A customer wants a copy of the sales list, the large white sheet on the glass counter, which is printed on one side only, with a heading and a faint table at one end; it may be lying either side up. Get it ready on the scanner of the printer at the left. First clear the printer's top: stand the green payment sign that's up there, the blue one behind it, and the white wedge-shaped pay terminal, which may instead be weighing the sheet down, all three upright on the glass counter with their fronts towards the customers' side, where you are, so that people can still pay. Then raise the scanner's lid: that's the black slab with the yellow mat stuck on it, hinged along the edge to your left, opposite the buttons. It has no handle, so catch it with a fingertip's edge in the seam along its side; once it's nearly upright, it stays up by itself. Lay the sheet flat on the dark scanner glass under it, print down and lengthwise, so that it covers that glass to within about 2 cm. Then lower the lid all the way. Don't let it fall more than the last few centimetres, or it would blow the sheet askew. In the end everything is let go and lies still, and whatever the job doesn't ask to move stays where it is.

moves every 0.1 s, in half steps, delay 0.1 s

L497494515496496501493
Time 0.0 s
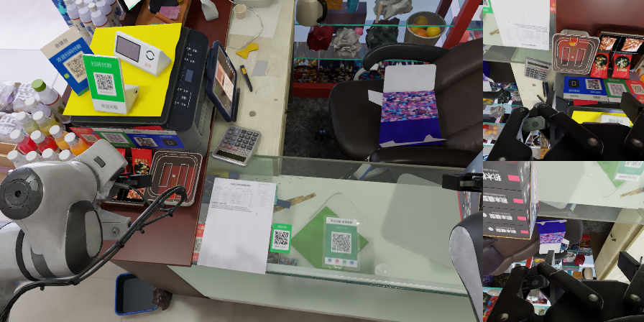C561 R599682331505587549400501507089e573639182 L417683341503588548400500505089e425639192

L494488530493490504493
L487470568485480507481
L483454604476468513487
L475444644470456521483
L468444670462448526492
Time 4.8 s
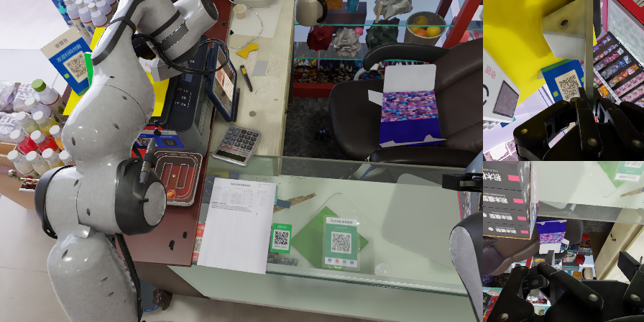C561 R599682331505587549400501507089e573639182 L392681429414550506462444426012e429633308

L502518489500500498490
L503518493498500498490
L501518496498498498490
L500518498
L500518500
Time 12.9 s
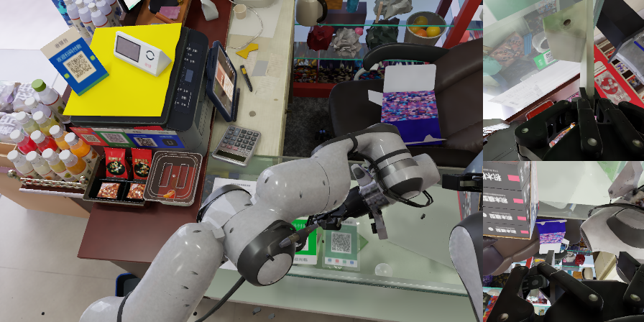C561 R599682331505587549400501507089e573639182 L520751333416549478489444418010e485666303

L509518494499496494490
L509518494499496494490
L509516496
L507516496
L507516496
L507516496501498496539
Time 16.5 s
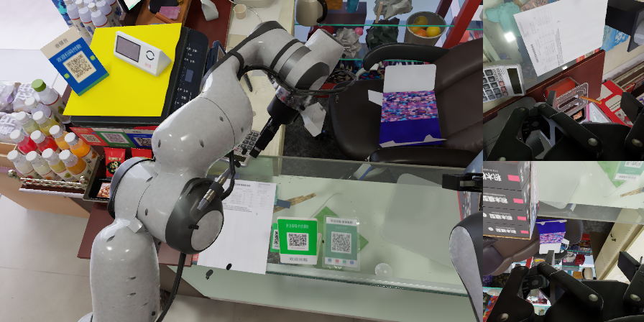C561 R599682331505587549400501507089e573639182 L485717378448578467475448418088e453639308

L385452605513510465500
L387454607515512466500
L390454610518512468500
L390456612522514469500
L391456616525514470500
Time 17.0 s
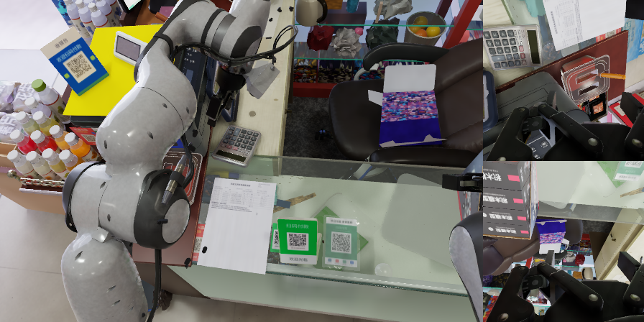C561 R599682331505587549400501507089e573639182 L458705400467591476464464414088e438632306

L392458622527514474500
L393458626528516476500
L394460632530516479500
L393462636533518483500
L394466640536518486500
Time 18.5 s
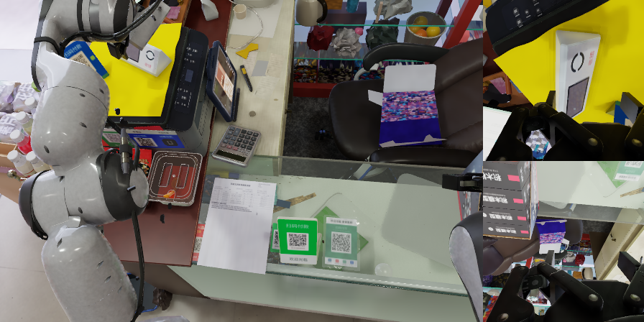C561 R599682331505587549400501507089e573639182 L403688452483594528448516416088e418639313

L506506529504508501500
L506508527502508502500
L508508527502508502500
L507508523502506500500
L506506517
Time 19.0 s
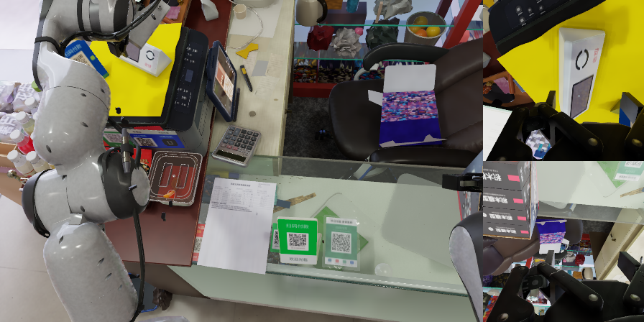C561 R599682331505587549400501507089e573639182 L403688454483594530447517417088e418641314

L502502512
L501498504
hold
L501496496
L501498496
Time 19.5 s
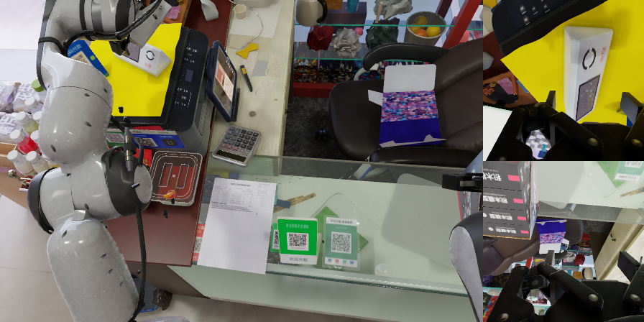C561 R599682331505587549400501507089e573639182 L403689456484594531445518418088e418643316

L501500494
L499502494
L499502494
L499502494
L499502494
L499502494
L499502494
L499502494
L499502494
L499500494
L499500494
L501498496
L501498496
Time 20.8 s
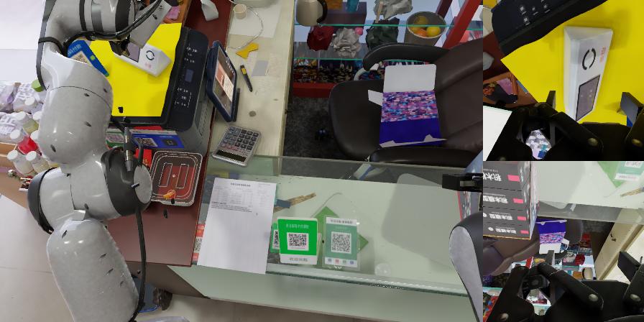C561 R599682331505587549400501507089e573639182 L403689456484594531445517418088e418643316

L501498496
L501498496
hold
hold
hold
hold
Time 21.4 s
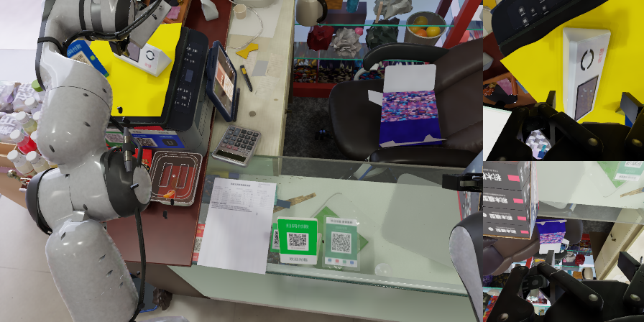C561 R599682331505587549400501507089e573639182 L403689455484594530445517418088e418642316

hold
L497518507
L494536509
L488566521502502500500
L484588530
L483590536
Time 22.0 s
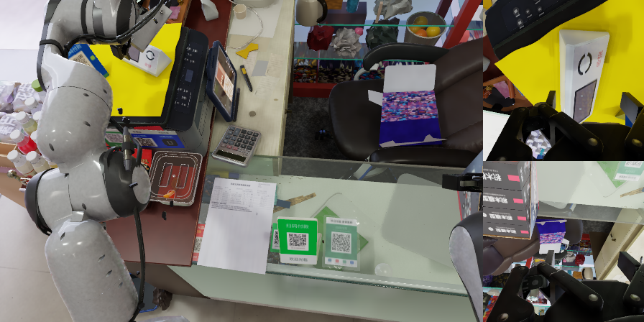C561 R599682331505587549400501507089e573639182 L403693455484594529445516418088e418643316

L485582536
L486560533
L490542531
L491526526
L491518526
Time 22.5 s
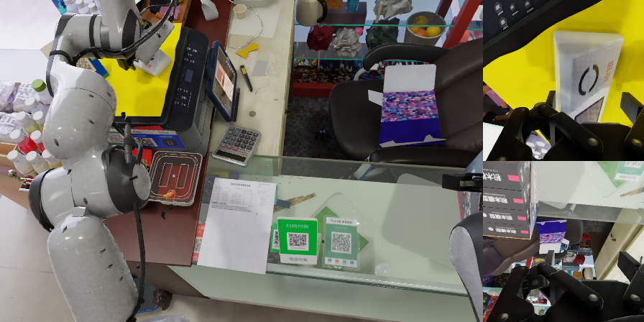C561 R599682331505587549400501507089e573639182 L401706458485595529445517418088e416646318

L491512524
L492508522
L492506522505500503460
L492504522505500503460
L492504522505500503460
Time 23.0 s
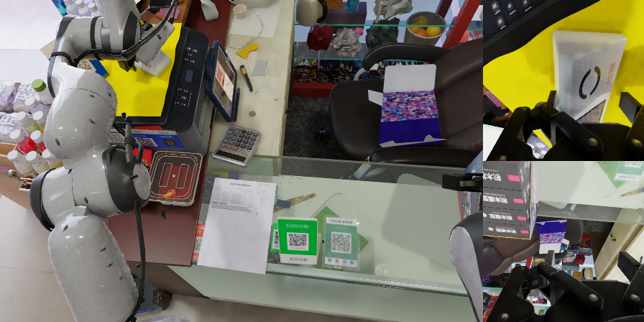C561 R599682331505587549400501507089e573639182 L401708459485594530445517418081e416647319

L493506518503500504460
L493506518503500504460
L495506517501500504460
L497506515501500504460
L500506510
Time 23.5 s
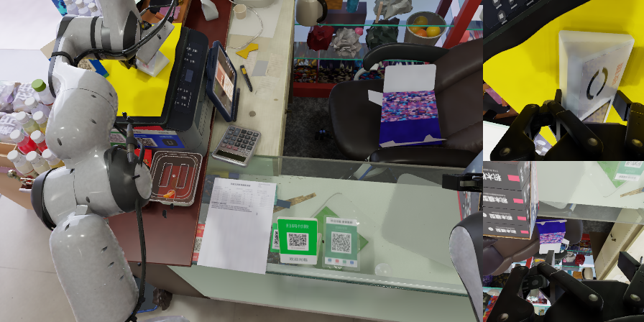C561 R599682331505587549400501507089e573639182 L400707460484594531445518418072e416648319

L501508506
L501508504
L502508502
L502508502
L502508500
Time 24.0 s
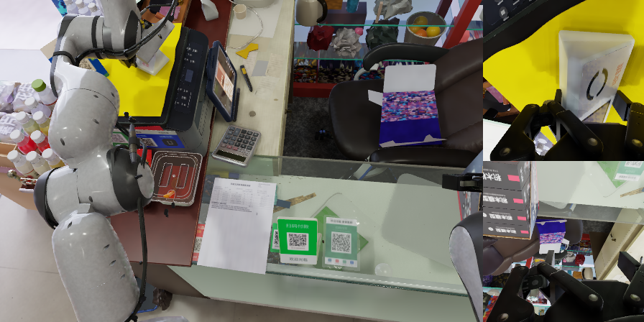C561 R599682331505587549400501507089e573639182 L400707461484594531445518418071e417649320

L501494496
L501482494
L500460490
L501436485
L501428484
L501424485
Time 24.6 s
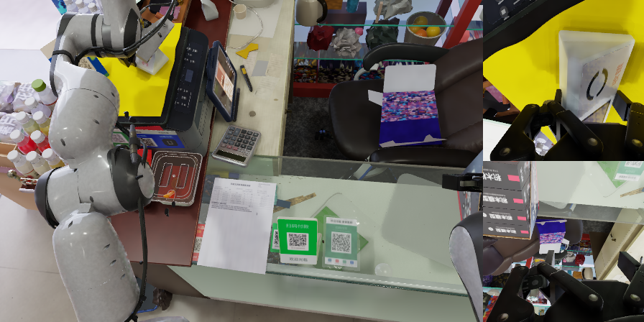C561 R599682331505587549400501507089e573639182 L400706461483594531445517418071e417649320

L503438485
L503452485
L505462485
L505466485
L503466485
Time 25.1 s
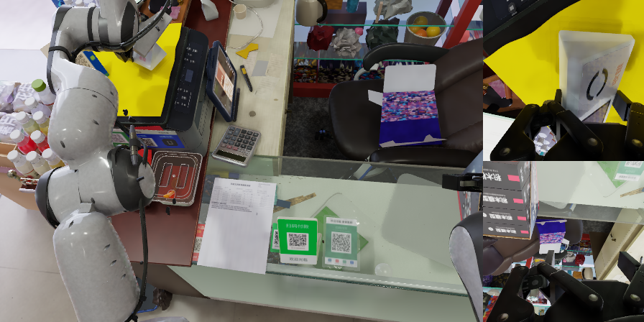C561 R599682331505587549400501507089e573639182 L399701461483594531446517418071e417649320

L503466485
L503468485
L504476489
L504488491
L503500495
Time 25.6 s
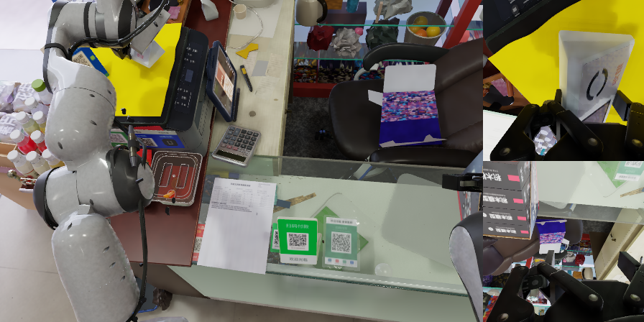C561 R599682331505587549400501507089e573639182 L400697460483594531445517418071e418647319

L502508498
L502510498
L500508500
L500504500
hold
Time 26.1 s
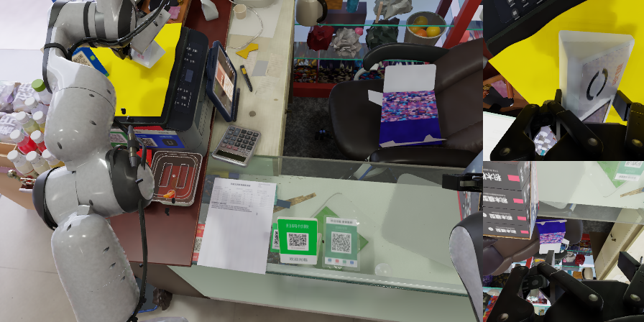C561 R599682331505587549400501507089e573639182 L400697459483594530445516418071e418647319

hold
hold
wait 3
L513498493
L530496486502496500490
L566492464500492498490
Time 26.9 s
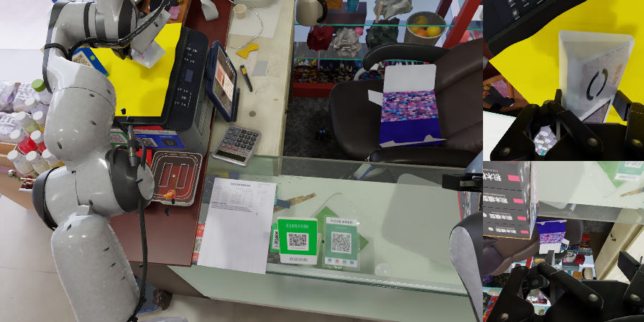C561 R599682331505587549400501507089e573639182 L400697459484594531444517419071e418646318

L599488447500488498490
L632488426500484500490
L649488412500482502490
L653492401501480504490
L648498398499478506490
